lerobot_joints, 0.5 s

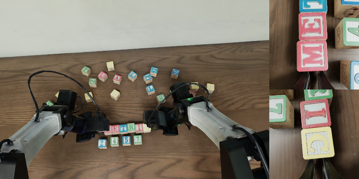R joints 9 119 73 -38 -35 -79, 364 -94 21, -1 57 -82, 100 1 -1, 11. L joints -6 119 73 -41 35 82, 363 114 20, -2 -57 -82, -100 -1 3, 12. Camera 168 -15 749, 45 -2 -89, -7 -100 -1
{"right_j1.pos": 8.8, "right_j2.pos": 119.0, "right_j3.pos": 72.8, "right_j4.pos": -37.7, "right_j5.pos": -34.5, "right_j6.pos": -78.8, "right_grip.pos": 12, "left_j1.pos": -6.4, "left_j2.pos": 119.3, "left_j3.pos": 73.4, "left_j4.pos": -40.5, "left_j5.pos": 35.0, "left_j6.pos": 81.5, "left_grip.pos": 12}

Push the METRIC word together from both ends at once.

{"right_j1.pos": 5.5, "right_j2.pos": 117.1, "right_j3.pos": 72.9, "right_j4.pos": -41.1, "right_j5.pos": -34.5, "right_j6.pos": -82.6, "right_grip.pos": 12, "left_j1.pos": -1.4, "left_j2.pos": 117.8, "left_j3.pos": 73.7, "left_j4.pos": -44.9, "left_j5.pos": 35.3, "left_j6.pos": 88.4, "left_grip.pos": 11}
